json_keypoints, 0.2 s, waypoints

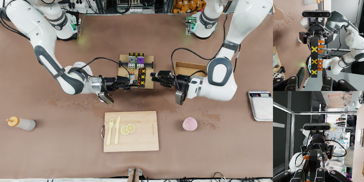R 550 21 307, 7 96 25, 9 25 -96, 16. L 523 104 325, -33 -91 -25, -8 -24 97, 37. Camera 860 27 1056, -34 -1 -94, 0 100 -1
{"right": {"points": [542.2, -95.3, 276.5, 548.4, 16.0, 324.6, 551.7, 25.0, 289.5]}, "left": {"points": [563.4, 212.7, 355.3, 521.0, 96.9, 353.0, 525.5, 110.3, 297.9]}}

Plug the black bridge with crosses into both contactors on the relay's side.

{"right": {"points": [542.2, -95.5, 276.4, 549.0, 17.9, 316.3, 551.0, 22.8, 297.0]}, "left": {"points": [557.9, 191.7, 351.5, 517.5, 75.3, 346.8, 522.1, 89.7, 292.1]}}
